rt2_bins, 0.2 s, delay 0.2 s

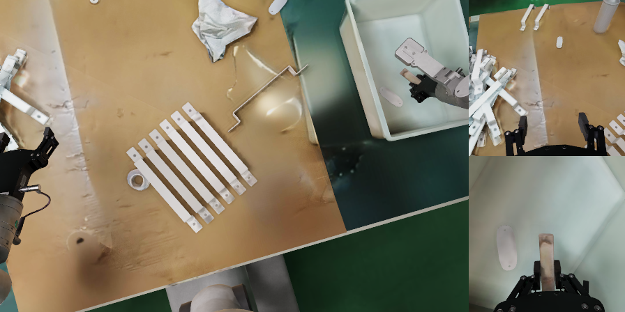R 398 -624 71, 34 -18 -92, 56 -75 35, 17. L 458 231 273, 80 -11 -59, -13 -99 0, 70. Camera 300 -80 874, 5 -6 -100, -27 -96 4

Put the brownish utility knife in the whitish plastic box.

0 129 128 123 128 127 128 146 128 128 128 128 128 128 0
